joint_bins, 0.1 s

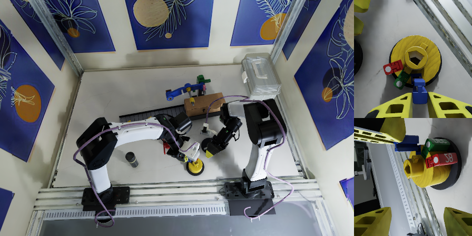R joints 12 106 54 -77 -47 -54, 143 -149 80, -58 62 -53, 43 -32 -84, 49. L joints -57 105 69 -41 27 63, 140 -49 74, -27 -42 -87, -84 54 0, 12. Camera -196 -23 941, 53 1 -85, -3 -100 -3

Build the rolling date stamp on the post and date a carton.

128 128 128 128 128 128 137 128 128 128 128 128 128 0
